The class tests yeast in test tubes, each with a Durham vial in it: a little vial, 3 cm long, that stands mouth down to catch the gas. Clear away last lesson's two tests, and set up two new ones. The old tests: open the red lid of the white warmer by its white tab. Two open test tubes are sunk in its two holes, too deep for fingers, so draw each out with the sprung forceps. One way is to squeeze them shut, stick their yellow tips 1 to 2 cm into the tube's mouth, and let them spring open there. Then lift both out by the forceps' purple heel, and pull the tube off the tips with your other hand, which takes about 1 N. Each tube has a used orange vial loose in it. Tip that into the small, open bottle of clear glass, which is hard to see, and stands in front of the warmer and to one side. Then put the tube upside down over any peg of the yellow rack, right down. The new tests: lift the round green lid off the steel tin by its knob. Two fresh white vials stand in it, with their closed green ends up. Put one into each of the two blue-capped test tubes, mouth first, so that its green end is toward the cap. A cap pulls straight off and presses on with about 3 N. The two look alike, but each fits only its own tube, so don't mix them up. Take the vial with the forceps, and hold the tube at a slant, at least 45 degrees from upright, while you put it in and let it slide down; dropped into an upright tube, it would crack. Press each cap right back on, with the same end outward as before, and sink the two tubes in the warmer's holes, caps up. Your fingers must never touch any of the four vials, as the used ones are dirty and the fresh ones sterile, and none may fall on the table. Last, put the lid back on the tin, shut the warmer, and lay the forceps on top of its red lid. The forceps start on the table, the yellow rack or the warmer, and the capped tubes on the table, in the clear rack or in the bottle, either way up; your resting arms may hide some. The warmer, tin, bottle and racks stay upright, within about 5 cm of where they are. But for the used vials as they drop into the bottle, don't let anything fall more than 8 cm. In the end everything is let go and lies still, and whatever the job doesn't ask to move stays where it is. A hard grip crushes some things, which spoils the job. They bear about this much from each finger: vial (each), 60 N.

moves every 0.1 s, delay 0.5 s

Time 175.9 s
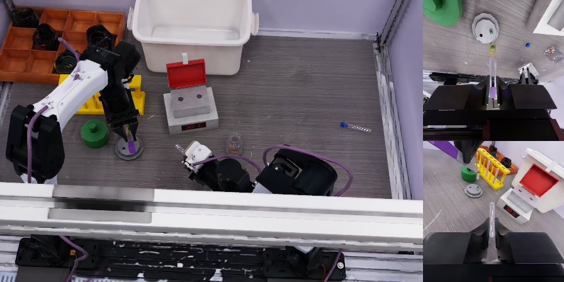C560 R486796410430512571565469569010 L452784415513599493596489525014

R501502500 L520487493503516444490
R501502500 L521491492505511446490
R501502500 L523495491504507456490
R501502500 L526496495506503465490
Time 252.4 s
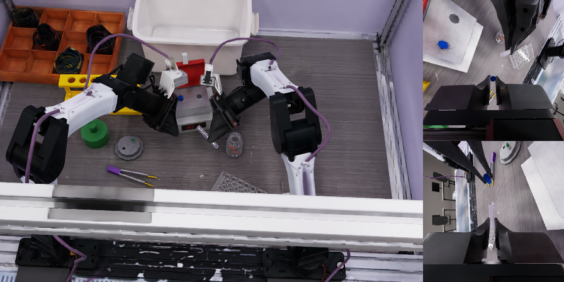C560 R500794421418545464511573568010 L481793424572569507545460420011

L510527503508510497490
L509522501504506498490
L508520499501504498490
L506517496499503499490
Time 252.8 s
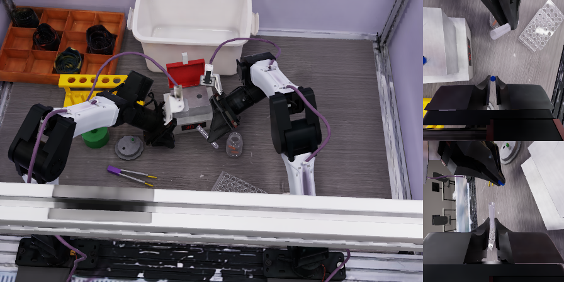C560 R500794421418545464511573568010 L479806423574567502513489401011

L505515495498503500490
L505514494497503500490
L505514494497503500490
L505514494497502500490
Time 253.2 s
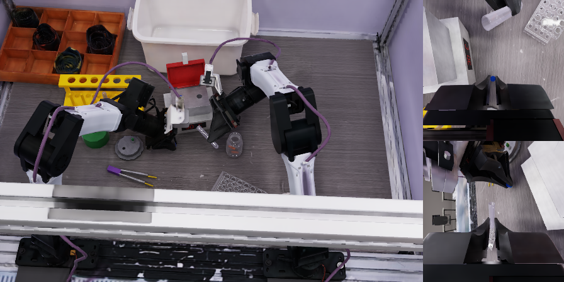C560 R500794421418545464511573568010 L480811425575566503504499400011

L505514494497502500490
L504512495497502500490
L503507496
L501502498
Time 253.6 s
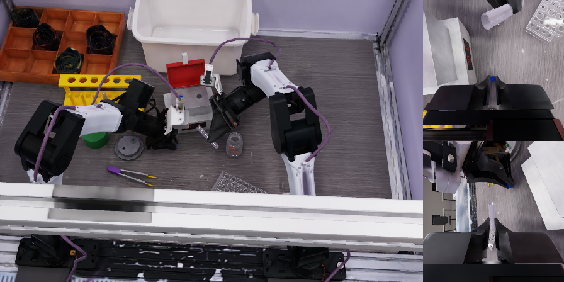C560 R500794421418545464511573568010 L480812425576565503503501400011

hold
hold
hold
hold
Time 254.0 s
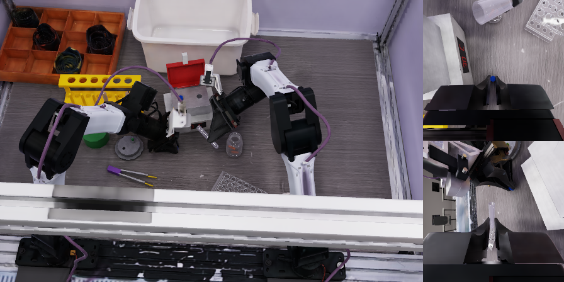C560 R500794421418545464511573568010 L481815424576565500502499400011

L500500500500500500519
L500500500500500500519
L500500500500500500517
hold
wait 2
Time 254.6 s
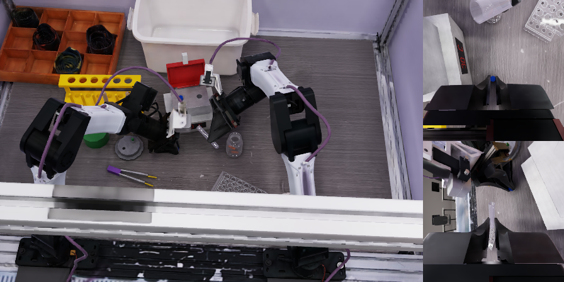C560 R500794421418545464511573568010 L481816424576565500501498400012

hold
L497496500
L493492501
L484484499501500502500
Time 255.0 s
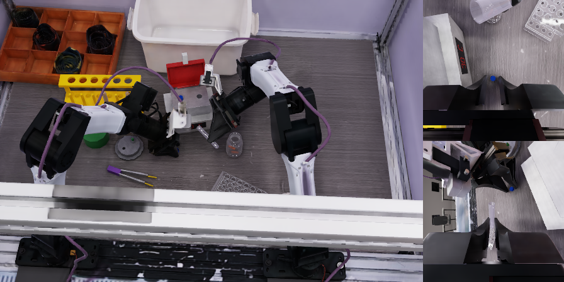C560 R500794421418545464511573568010 L481816424576565500501498400029

L477475496501501503500
L459468489503504508518
L445463483505507513518
L431466471506514519513
L420473462505519524500
L418481459502522526500
L420486459500523526500
